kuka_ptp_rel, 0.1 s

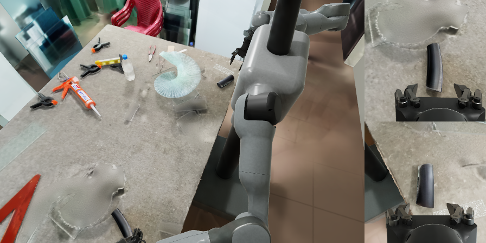R joints 38 -44 -94 111 10 -2 -65, 153 -456 102, 20 35 -92, 88 -47 1, 76. L joints 92 -26 -62 -65 -14 11 67, 310 664 92, 43 -25 -86, -50 -87 0, 75. Camera 67 662 1097, 20 -50 -84, -93 -38 0

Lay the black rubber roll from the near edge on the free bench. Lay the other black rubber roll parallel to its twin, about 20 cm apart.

R: PTP_REL {A1 0.19, A2 0.33, A3 -0.76, A4 0.16, A5 -0.15, A6 -0.51, A7 0.72}
L: PTP_REL {A1 -1.08, A2 0.07, A3 1.32, A4 0.17, A5 -0.10, A6 0.14, A7 -0.41}
L: GRIP(73.7)
